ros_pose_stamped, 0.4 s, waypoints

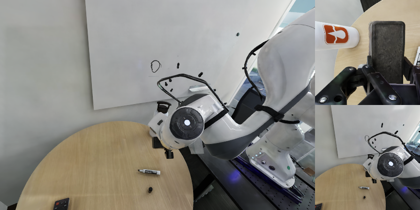R 254 485 227, 41 -38 -83, -80 29 -53, 48. Camera -10 800 671, 66 -53 -54, -50 -84 21
pose: {position: {x: 0.2538, y: 0.4852, z: 0.2272}, orientation: {x: -0.523, y: 0.800, z: -0.285, w: 0.072}}
gripper: {position: 0.0485}

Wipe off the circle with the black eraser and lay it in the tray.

pose: {position: {x: 0.3821, y: 0.4418, z: 0.3091}, orientation: {x: -0.529, y: 0.702, z: -0.433, w: 0.198}}
gripper: {position: 0.0083}
